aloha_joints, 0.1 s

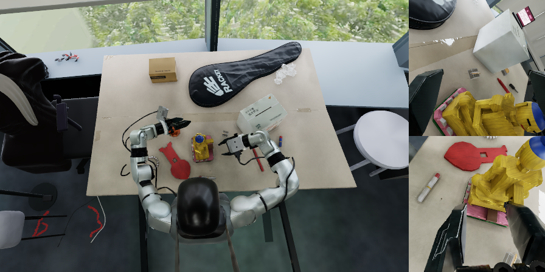R joints -61 -78 56 3 48 -17 69, 257 -101 142, -8 81 -58, 93 27 26, 36. L joints -67 38 -6 36 -60 72 -36, 389 52 154, 38 -89 -27, -50 -44 75, 80. Camera 3 -15 1039, 33 -2 -94, -6 -100 0
[-1.169, 0.659, -0.108, 0.628, -1.040, 1.260, -0.632, 0.97, -1.068, -1.365, 0.972, 0.054, 0.844, -0.297, 1.206, 0.45]

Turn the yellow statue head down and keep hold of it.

[-1.169, 0.659, -0.108, 0.628, -1.040, 1.260, -0.632, 0.98, -1.126, -1.234, 0.989, 0.275, 0.929, -0.191, 1.321, 0.44]
